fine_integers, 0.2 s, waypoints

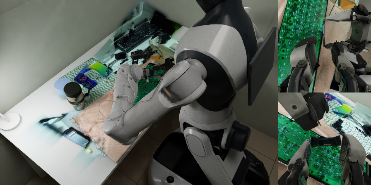R 310 -81 132, 84 51 -17, 54 -78 32, 49. L 314 -41 156, 4 -78 -62, -82 -38 43, 22. Camera -203 769 1107, 38 -53 -76, -81 -59 0
30951,-8093,13152,-20868,-9802,-19246,4889,31437,-4146,15597,20473,-10479,5551,2233

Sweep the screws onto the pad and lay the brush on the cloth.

31304,-7722,13341,-20513,-9708,-19673,3868,32493,-5604,15597,20490,-10432,5652,2399
